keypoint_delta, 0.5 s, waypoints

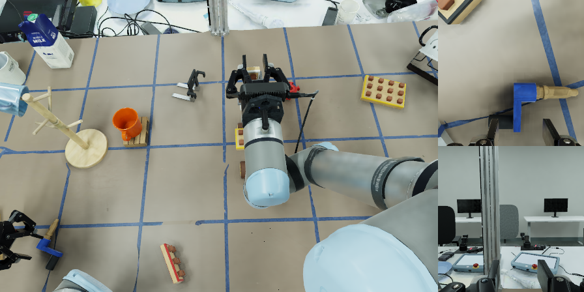R 55 501 440, -3 0 100, 100 0 3, 43. L -513 731 66, 20 98 -8, 33 0 94, 49. Camera 802, -5 91 42, 100 5 0

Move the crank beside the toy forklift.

R500500500504501500495500500 L509543495494499479508500519
